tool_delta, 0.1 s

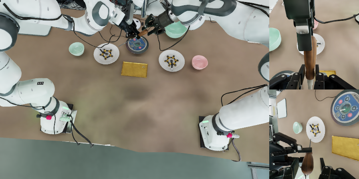R 78 689 680, -71 71 6, 70 71 -6, 49. L 31 725 681, 69 72 -4, -10 4 -99, 24. Camera 1044, 1 92 40, 100 -1 0

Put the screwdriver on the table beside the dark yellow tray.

R497497503500499499499 L511504502500501501476
